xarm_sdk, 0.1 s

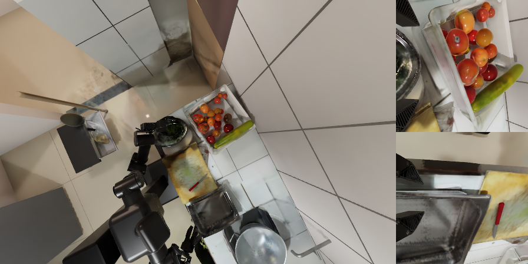R 131 -310 83, 56 43 -71, 79 0 62, 42. L 369 443 144, 75 -31 -58, -36 -93 2, 103. Camera 458 278 1339, 2 5 -100, 90 -44 0
right.set_servo_cartesian([131.0, -310.1, 83.3, 138.9, -19.6, 106.0])
right.set_gripper_position(344)
left.set_servo_cartesian([369.1, 443.3, 143.7, 177.8, -54.3, -19.4])
left.set_gripper_position(850)

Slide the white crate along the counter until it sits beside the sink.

right.set_servo_cartesian([118.7, -320.6, 106.3, 139.4, -19.4, 105.9])
right.set_gripper_position(347)
